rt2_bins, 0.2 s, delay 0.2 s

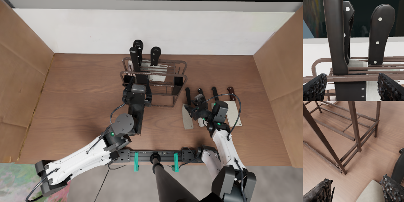R 282 -195 137, 67 54 -50, 59 -81 -9, 49. L 262 76 435, 98 -11 14, -11 -99 -1, 57. Camera -8 39 895, 38 -1 -93, 0 -100 1

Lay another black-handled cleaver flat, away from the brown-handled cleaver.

0 126 129 129 131 124 132 116 128 128 128 128 127 128 96
